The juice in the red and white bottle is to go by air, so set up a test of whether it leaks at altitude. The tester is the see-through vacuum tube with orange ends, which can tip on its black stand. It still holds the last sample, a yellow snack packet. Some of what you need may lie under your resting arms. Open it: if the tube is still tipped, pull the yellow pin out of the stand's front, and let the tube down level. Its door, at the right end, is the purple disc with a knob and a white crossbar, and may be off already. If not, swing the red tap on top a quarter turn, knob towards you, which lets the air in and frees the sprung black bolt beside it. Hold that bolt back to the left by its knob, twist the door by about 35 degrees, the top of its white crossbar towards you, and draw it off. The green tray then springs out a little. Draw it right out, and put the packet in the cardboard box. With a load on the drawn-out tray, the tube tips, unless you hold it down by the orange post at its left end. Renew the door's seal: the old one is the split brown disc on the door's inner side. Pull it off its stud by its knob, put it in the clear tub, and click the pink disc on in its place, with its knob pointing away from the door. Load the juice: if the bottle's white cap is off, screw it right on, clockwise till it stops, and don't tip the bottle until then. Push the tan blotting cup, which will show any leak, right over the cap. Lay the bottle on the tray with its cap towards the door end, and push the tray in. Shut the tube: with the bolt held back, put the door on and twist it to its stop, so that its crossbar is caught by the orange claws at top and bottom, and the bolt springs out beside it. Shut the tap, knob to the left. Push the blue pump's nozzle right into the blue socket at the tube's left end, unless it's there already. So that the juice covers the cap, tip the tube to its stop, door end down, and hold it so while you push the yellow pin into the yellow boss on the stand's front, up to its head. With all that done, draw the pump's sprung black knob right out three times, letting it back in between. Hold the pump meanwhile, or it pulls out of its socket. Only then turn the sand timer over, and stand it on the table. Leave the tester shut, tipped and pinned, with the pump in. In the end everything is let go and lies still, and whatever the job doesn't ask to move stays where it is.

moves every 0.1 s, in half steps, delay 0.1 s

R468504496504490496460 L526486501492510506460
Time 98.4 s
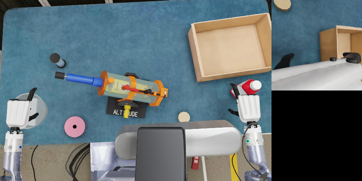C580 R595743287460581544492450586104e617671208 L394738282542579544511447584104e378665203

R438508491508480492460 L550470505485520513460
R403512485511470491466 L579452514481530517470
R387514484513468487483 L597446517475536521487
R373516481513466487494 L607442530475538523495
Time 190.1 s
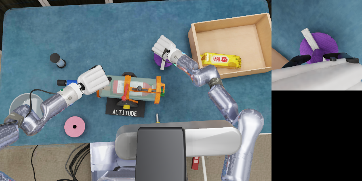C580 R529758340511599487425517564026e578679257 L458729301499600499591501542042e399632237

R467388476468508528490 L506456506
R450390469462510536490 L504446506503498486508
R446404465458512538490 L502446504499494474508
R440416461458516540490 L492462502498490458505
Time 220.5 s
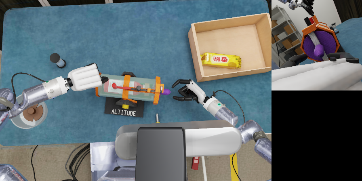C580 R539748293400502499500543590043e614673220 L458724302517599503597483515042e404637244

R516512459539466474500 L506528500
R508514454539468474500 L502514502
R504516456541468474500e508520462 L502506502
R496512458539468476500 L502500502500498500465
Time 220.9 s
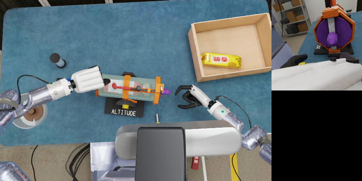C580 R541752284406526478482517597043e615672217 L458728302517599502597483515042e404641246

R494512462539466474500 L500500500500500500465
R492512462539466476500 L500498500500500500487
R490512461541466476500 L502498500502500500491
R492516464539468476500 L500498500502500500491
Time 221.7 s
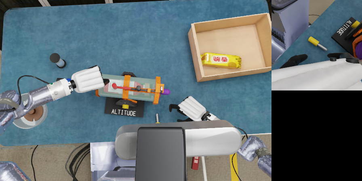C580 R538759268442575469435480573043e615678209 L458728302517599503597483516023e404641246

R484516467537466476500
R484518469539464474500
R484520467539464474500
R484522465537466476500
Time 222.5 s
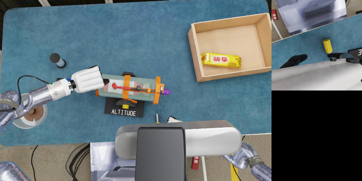C580 R533767255483599500403484520043e614682203 L458728302517599503597483516023e404641246

R486522463535468476500e493516472
R489516475533474480500
R491514476525478485500
R495508486512488493500
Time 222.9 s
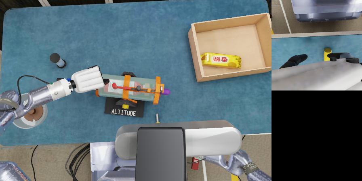C580 R530772249498597525400499494043e614685199 L458728302517599503597483516023e404641246

R498502494
hold
hold
R479506519 L506492500502500506490
R458512540 L510486499501500514490
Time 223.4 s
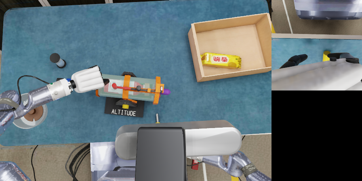C580 R529772249498597526400500493043e613687200 L458728302516599503597484516023e405639245

R458520544 L516480499503500520490
R468528536 L518478499503500524490
R483538525 L522478499503500526490
R493540518 L522478499503500526490
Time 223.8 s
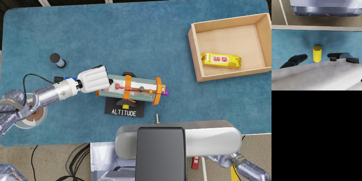C580 R522777256498597526400500493043e610693207 L462724301502600504599497516023e408630244

R499524510500502500460 L522480499503502526490
R498506504500500500460 L522482499505502524490
R498500502500500500485 L522484499505500524490
R500500502500500500485 L522484499503500524490
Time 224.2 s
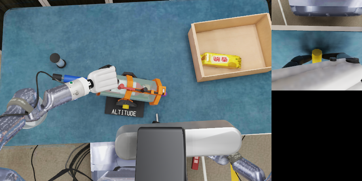C580 R522781257498597526400500493019e608696208 L467720301485599506598513516023e415621241

R500500500500500500485 L520486501503500520490
L516490501503500518490
L508494500503500510490
hold
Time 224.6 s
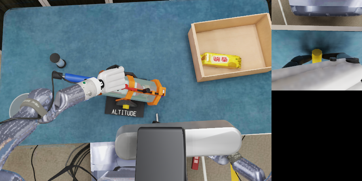C580 R522781257498597526400500493019e608696208 L471718301473596507595526516023e421616239

L496500502
L496500502
L496500502
L496500502
L496500502
L496500502
L496500502
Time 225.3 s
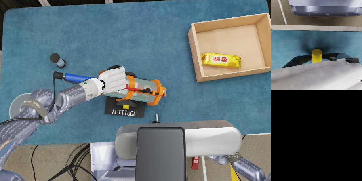C580 R522781257498597526400500493019e608696208 L471718301473596507595526516023e421616239

L498498502
hold
hold
hold
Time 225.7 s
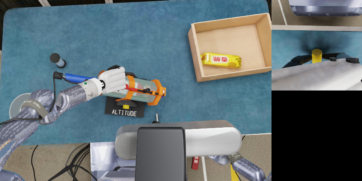C580 R522781257498597526400500493019e608695208 L471718300472596507595526516023e421615239

R500482500
R500466500
R488466501498502492490
R476476501495502484490
R464484498493502480490
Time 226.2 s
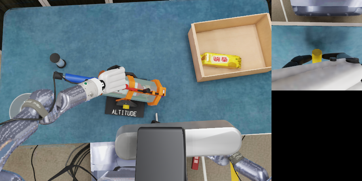C580 R520775257502597524400503494019e609692211 L471718300472596507595526516023e421615239

R464494502493502478490
R460496502493502476490
R456496502493502476490
R454496504495500474490
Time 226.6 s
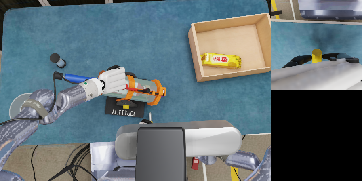C580 R510773258519596518402520496019e600690232 L471718300472596507595526516023e421615239

R456498506495500472490
R452494505498502468490e368480619
R448492505500502466490e342470608
R442490501504500464490
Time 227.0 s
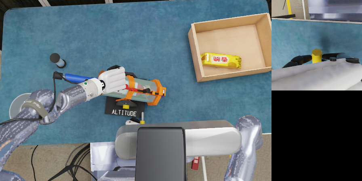C580 R502773259537592514408538497019e581688251 L471718300472596507595526516023e421615239

R442492499506504462490
R437490489510504462490
R435488481512506465490
R447492485510506470490
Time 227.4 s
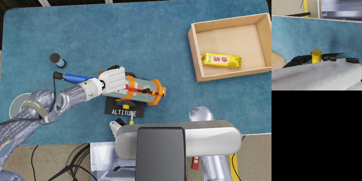C580 R487770257563576518422563503019e543684259 L471718300472596507595526516023e421615239

R460494500509504476490
R483498519505504486490e445470487
R499500528e486466505
R507498526
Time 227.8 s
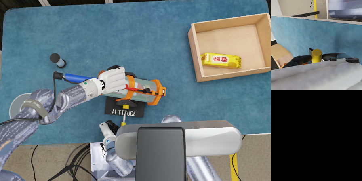C580 R482770259570569518429571507019e526681255 L471718300472596507595526516023e421615239

R503498510
hold
hold
hold
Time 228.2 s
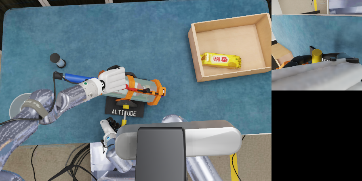C580 R482770260571568518430571507019e527679256 L471718300472596507595526516023e421615239

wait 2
R502500504502498500490
R504500508502494500490
R503502514
R503502520
R503500522e504482506
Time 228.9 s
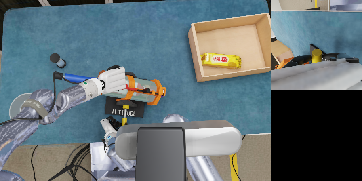C580 R483770262570568522430571505019e528678257 L471718301472596507595526516023e421615239

R503500522e502480506
R501500524
R503500524
R503500526
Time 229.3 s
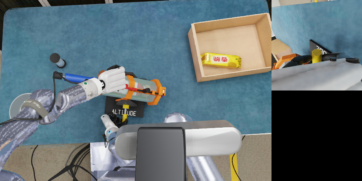C580 R483770267570568522430571505019e529676258 L471718301472596508595526516023e421615239

R502502530
R504502530
R505500526
R503500514
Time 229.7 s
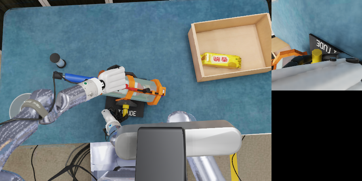C580 R484770273570568521430571505019e531675259 L471718301472596508595526516023e421615239

R502500506
R502500506
R502500506
R502500506
R502500506
R502500506
R502500506
R502500506
R502500506
R502500506
R502500506
R502500506
R502500506500502500528 L500502500498500500529
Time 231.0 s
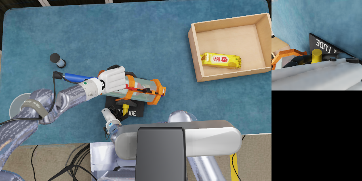C580 R484770273570568521430571505019e531675259 L471718301472596508595526516023e421615239

R502500506500502500528 L500502500498500500529
R502500506502502500519 L500504498500502502517
R500500500500500500506 L490512495498500504506
L490512495
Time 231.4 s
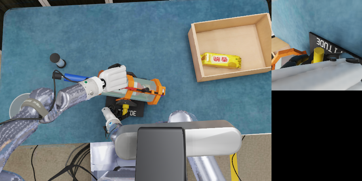C580 R484770274570568521430571506036e531675259 L472716301474596508596525516041e422615239

L490512495
L488512495
R488490495 L494496494
R478478493 L498480492
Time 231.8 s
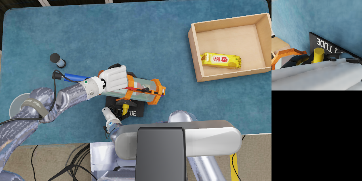C580 R484770274570568521430571505036e531674259 L472716301474596508596525516042e422614238

R462464492502496500516 L488464493500492496506
R456456492504492498516 L474460495503482488506
R448440501510474497509 L446474499501468476505
R445428513516458493505 L424492500500460466500
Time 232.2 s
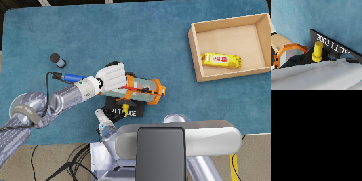C580 R475760273569566530431572501048e525669257 L470705301484598509596513525043e417612231

R447426517518450493500 L404506499498452460500
R451430515518448493500 L404510495498450456500
R453432518518450493500 L400520495498450456500
R451434515518450493500 L396530495498452458500
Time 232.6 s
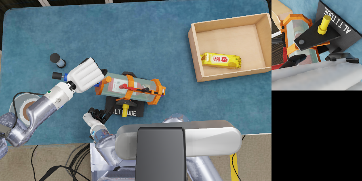C580 R466747277557556560437577488048e523661256 L455704302508599511585487551044e406615227

R449436519520450491500 L392540492498454458500
R447440523522450491500 L388544490498454458500
R448452533522452493500 L386546492498454458500
R452462546522456493500 L390546496498456460500
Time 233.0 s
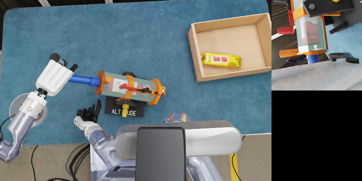C580 R453733282528538588452585478048e524654256 L430708303536590522551460576044e395628227

R461478550518462493500 L412540495498464466500
R469488548516466495500 L434534495497470472500
R480496539510474497500 L468524492497486486500
R486498531508480496500 L492520492496496496500
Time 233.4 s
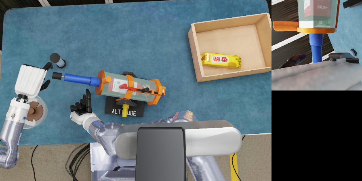C580 R446729291504526597462590478048e527653257 L415712304547582533526452584044e389637226

R495500518504492498500 L504516492
R502502506 L505518490494500498500
L503518490494500500500
L503518490494500500500
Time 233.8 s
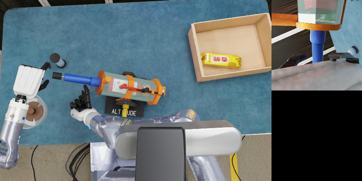C580 R445729294500524597464591478048e528653258 L415712304547582533526451583044e388638226

L503518490
L505518490
L505518490
L502514492
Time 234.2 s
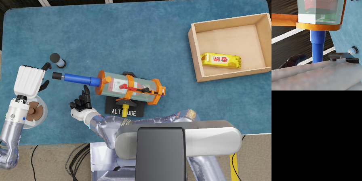C580 R445729294500524597464590478048e528653258 L415712304547582533526452584044e388638226

L502514494
L502514494
L500508494
L500508496
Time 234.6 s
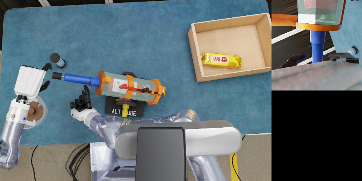C580 R445729294501524597464590478048e528653258 L416713303547582532526453584044e388638226

L500508496
L500508496
L500508496
L500508496
L500506496
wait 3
R499504520 L510518505
R500510540 L519534511
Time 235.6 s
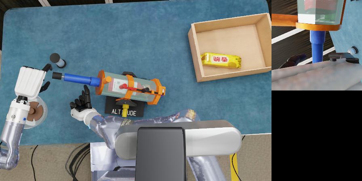C580 R445730295500523597464591478049e528654258 L416715303547583531526454585044e388640227

R503514548 L525540515
R504516546 L525538517
R501510526498500500460 L517520511500500498463
R502502508498502502460 L508502504500500498463
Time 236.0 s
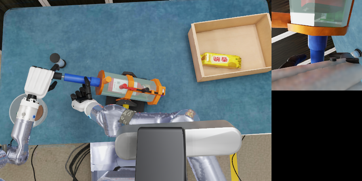C580 R445732303500523597465591478031e528657259 L420723305548583530526454585028e388647231

R498500498498500502484 L502496504502500500486
R498500500498500500486 L500498502502500500489
R498500500498500500486 L500498502500500500489
R500500498500500502486 L500496502500500500489
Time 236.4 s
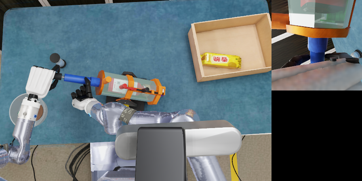C580 R445732303500524597464591478029e528657259 L420723306548582531525454585025e388647231

hold
hold
hold
hold
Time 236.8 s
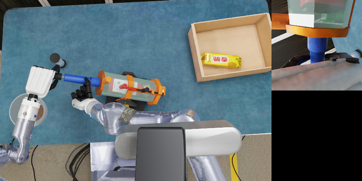C580 R445732303500524597464591478029e529657259 L420723306548583530526454585025e388646230

L478490505
R502500498 L454480506
R504502498 L436474507
R506504498 L433476509
R506504498 L456486506
